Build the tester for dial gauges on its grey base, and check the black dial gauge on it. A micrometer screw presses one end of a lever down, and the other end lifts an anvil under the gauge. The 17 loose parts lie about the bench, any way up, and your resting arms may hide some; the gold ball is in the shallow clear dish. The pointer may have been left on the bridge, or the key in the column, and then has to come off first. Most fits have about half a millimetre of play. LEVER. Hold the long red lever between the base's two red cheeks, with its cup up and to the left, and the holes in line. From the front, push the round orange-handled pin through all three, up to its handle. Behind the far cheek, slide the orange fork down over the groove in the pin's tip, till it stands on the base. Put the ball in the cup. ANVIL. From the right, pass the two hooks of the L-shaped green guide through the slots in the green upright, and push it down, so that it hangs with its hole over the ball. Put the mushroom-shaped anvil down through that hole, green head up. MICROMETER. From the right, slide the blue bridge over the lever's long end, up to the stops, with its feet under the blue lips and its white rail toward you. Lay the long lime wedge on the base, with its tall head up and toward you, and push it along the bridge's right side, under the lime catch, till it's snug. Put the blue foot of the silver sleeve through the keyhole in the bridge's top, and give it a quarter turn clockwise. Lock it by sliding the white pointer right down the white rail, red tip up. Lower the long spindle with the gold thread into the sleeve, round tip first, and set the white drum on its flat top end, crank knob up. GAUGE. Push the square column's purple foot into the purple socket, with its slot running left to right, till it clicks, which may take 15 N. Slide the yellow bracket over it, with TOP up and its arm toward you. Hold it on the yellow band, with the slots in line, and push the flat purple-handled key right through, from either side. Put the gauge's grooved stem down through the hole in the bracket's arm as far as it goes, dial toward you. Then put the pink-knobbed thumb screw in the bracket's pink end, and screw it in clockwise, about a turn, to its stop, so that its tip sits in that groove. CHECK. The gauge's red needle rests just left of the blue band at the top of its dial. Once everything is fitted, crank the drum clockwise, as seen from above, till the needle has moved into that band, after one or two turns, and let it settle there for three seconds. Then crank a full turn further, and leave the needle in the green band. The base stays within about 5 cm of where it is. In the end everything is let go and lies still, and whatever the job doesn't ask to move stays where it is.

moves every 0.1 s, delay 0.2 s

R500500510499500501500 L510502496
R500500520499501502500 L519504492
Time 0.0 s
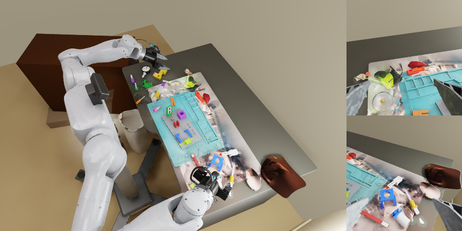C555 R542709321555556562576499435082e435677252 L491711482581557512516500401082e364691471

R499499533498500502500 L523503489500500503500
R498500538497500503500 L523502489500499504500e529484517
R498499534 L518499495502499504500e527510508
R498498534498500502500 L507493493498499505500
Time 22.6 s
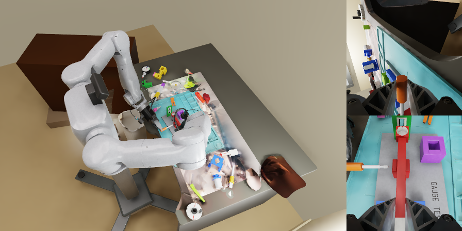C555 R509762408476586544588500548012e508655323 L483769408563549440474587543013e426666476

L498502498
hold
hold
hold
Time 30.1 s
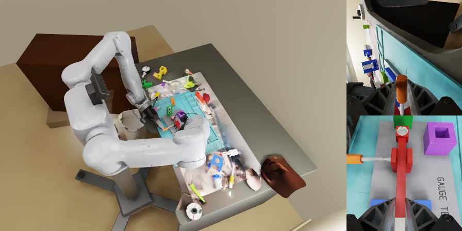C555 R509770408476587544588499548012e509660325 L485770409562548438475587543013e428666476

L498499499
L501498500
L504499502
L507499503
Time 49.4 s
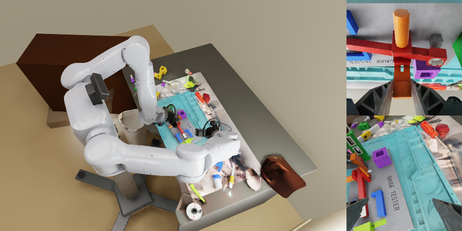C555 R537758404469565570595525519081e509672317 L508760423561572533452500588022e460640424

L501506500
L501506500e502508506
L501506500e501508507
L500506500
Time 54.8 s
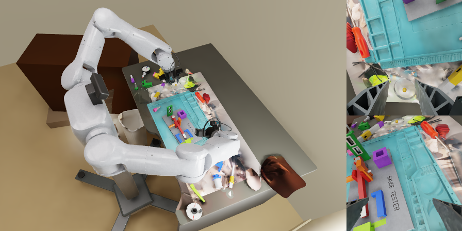C555 R537758404469565570595525519081e509672317 L501742476524596513406526479032e420639472

L497513527489484501500
L497514527489484501500
L497516527489483501500
L497517528489483502500
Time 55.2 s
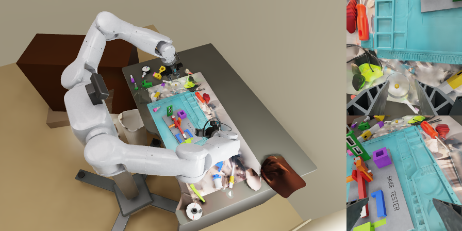C555 R537758404469565570595525519081e509672317 L501745486521598503413520455032e420645475

L497519528489484502500
L498521527490484501500
L498524524491487501500e511531501
L497524520493490502500
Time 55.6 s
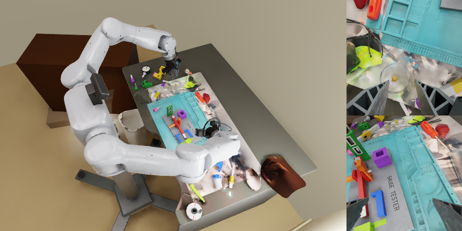C555 R537758404469565570595525519081e509672317 L501751497521598492426510434032e423654476

L498522515494491501500
L499517510496494501500
L498515506498497501500
L500514503
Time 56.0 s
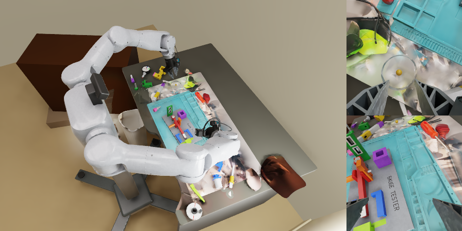C555 R537758404469565570595525519081e509672317 L500758505521597485436502423032e427664476

L500514501
L499512500
L499511500499499501500
L499510500
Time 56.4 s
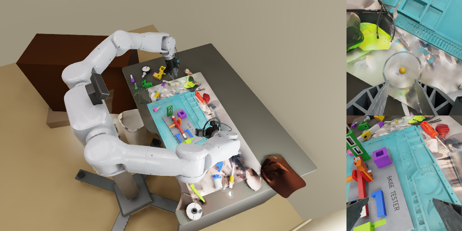C555 R537758404469565570595525519081e509672317 L501762507521597485438502422032e430668474

L499510500
L499509499
L499506499
L499504498
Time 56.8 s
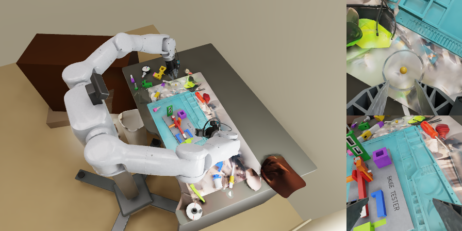C555 R537758404469565570595525519081e509672317 L501765507521597485438501421032e431671474

L499503498
L499503498
L499503498
L499502499
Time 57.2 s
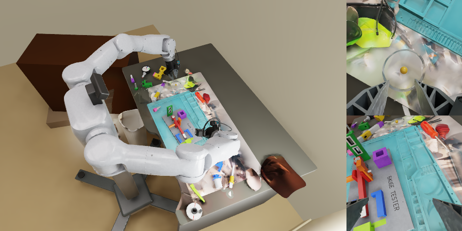C555 R537758404469565570595525519081e509672317 L501765507521597485438501421032e432671473

hold
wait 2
L502509498
L504518496499500500500
L505525495
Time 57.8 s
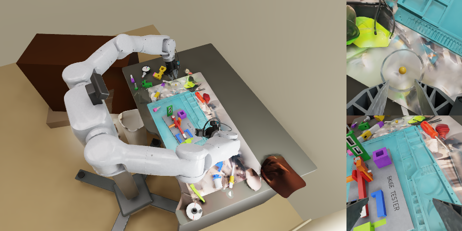C555 R537758404469565570595525519081e509672317 L501766507521597484438501421032e433673473

L504527496
L502517497
L500510498
L502506500
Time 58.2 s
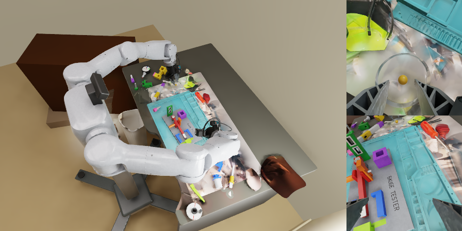C555 R537758404469565570595525519081e509672317 L503775505521596484438500421032e436680469

L501505499500500500467
L500503499500500500467
L500500501500500500481
L500500501500500500489
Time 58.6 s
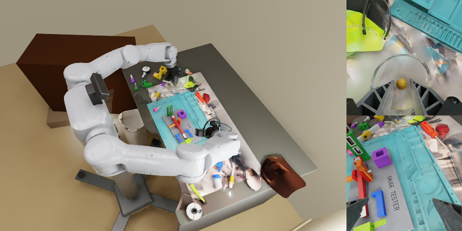C555 R537758404469565570595525519081e509672317 L503777505521596484438500421016e438683468

L500500501500500500489
L500500500500500500489
L500498500
L500496500
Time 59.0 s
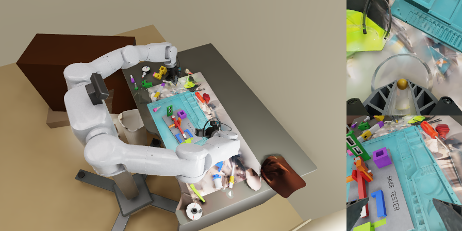C555 R537758404469565570595525519081e509672317 L503777505521596483438500421012e438684468

L500489500
L500481502
L502475505
L502475505
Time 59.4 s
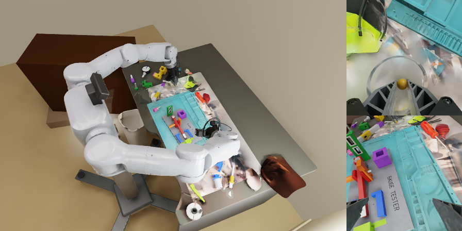C555 R537758404469565570595525519081e509672317 L503776504520596482438499422012e437681469

L502484504
L501491504
L500496503
L501496504
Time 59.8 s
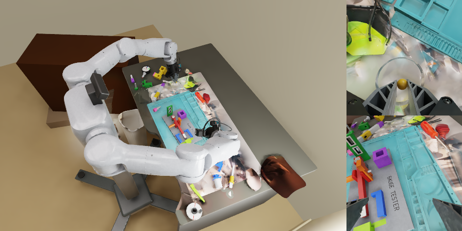C555 R537758404469565570595525519081e509672317 L503770504520596483438499422012e435676471

L501496504
L501496504
L501497502
L501498501
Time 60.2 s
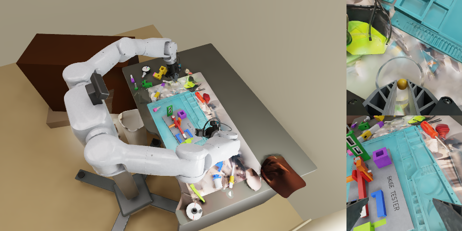C555 R537758404469565570595525519081e509672317 L503769504520596483438499422012e435675471

hold
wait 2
L499490495
L499480490
L500468478501500500490
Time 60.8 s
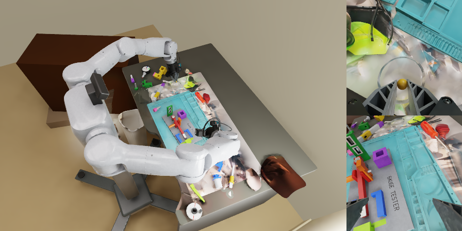C555 R537758404469565570595525519081e509672317 L503768504520596483438500421012e434673472

L500463468502499500490
L500461456502499500490
L499463452502499500490
L499472454502500500490
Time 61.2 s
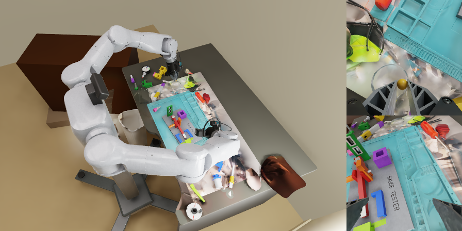C555 R537758404469565570595525519081e509672317 L502757495519597487440501420012e427661476

L500480460502500500490
L499484463502500500490e489495503
L500489475e492499502
L501492473500500500490
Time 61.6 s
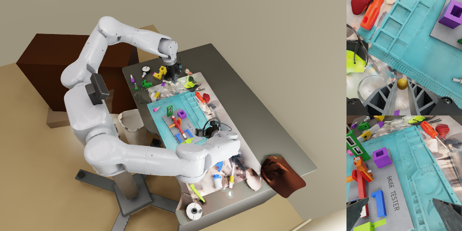C555 R537758404469565570595525519081e509672317 L501747479518598491442503419012e420652477

L499493469502498501490
L499491460502499500490
L500494472
L500498473501500500490
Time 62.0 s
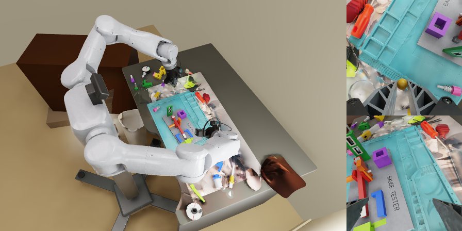C555 R537758404469565570595525519081e509672317 L500744468517598494444505418012e418651477

L499500468502499501490e510493495
L497503458501500502490e514493493
L497502473
L499504474502501501490
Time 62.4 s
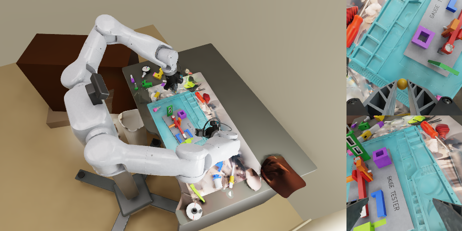C555 R537758404469565570595525519081e509672317 L500743456517598496445506416012e419650477

L498509468502499501490
L496514458501500502490e522497490
L496512471e519490488
L497514478503501501490
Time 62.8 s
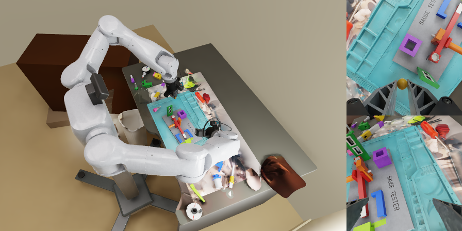C555 R537758404469565570595525519081e509672317 L500744445517599500447509416012e424650475

L499515478
L496519472501501502490
L495518477e521492484
L497512484e518486483
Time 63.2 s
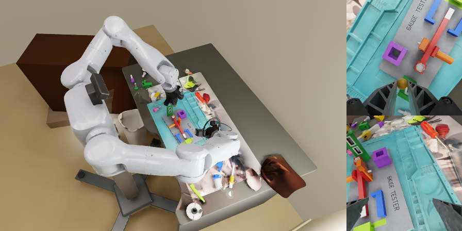C555 R537758404469565570595525519081e509672317 L499749436516599503448511416012e431648470

L498509495
L499510496
L498511495e510495490
L496512495e511493488
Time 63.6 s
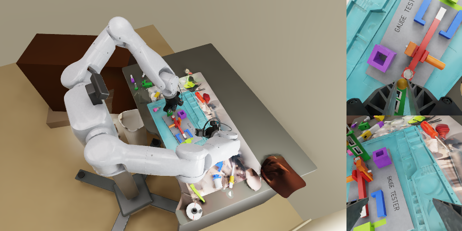C555 R537758404469565570595525519081e509672317 L499753430515599503447511416012e437645466

L498509498
L500507498
L500508497
L498509496e508497491
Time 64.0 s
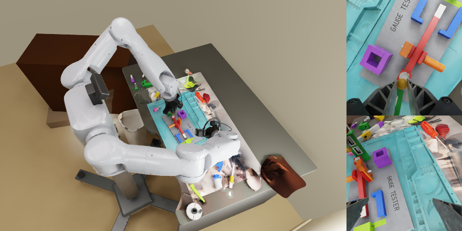C555 R537758404469565570595525519081e509672317 L498757429515599503447510416012e440644463

L497507497e507496492
L498502500
hold
hold
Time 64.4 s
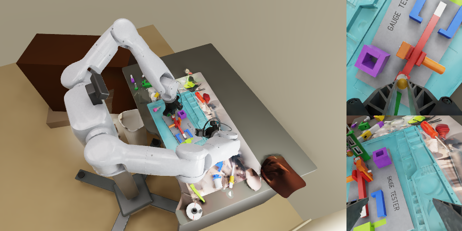C555 R537758404469565570595525519081e509672317 L498759428514599503447510416012e441643461

hold
L500503500
L500505501
L500507501
L498508500
L496509500
